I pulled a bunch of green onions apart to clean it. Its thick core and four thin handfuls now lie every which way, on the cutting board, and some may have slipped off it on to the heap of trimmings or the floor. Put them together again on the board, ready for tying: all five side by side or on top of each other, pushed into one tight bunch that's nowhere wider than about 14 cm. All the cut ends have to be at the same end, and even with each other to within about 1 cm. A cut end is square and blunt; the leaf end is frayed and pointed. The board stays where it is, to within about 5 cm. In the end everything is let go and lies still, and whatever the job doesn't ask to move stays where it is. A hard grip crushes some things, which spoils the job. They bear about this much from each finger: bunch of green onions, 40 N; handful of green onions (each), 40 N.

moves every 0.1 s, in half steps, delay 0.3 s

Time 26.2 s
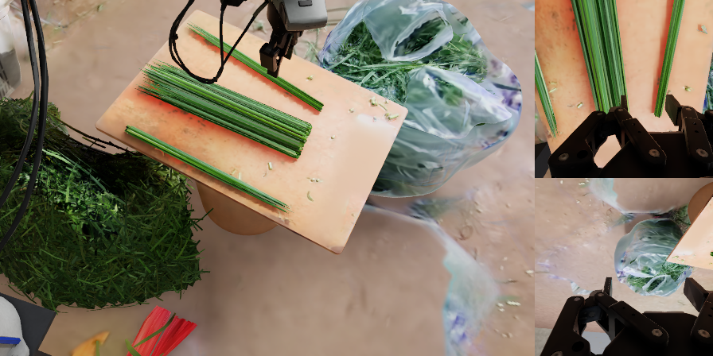C563 R626618304515588546404502528087e567574165 L529681406500600499554500584050e432581340

L507498513
L504502504
hold
hold
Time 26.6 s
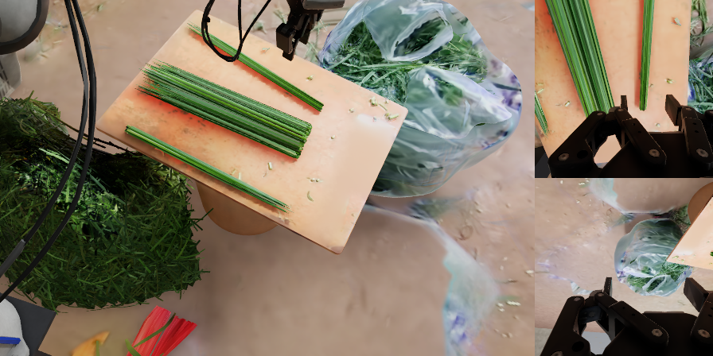C563 R626618304515588546404502528087e567574165 L534678411500600499558500581050e437588343

hold
L496516507500500500488
L490534513500500500488
L485562524500500500491
L481578531
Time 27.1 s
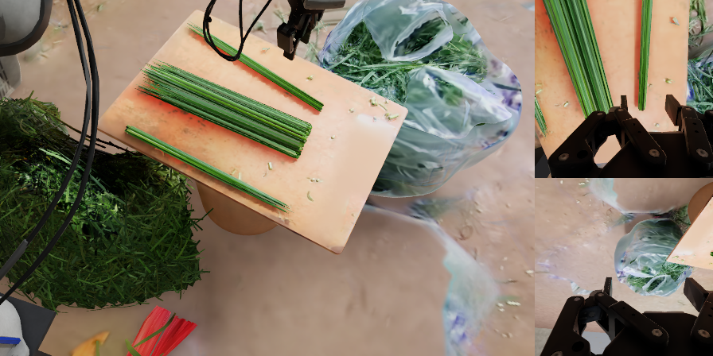C563 R626618304515588546404502528087e567574165 L534678411500600499558500581048e438589343

L478586534
L478586534
L486572523
L495560514
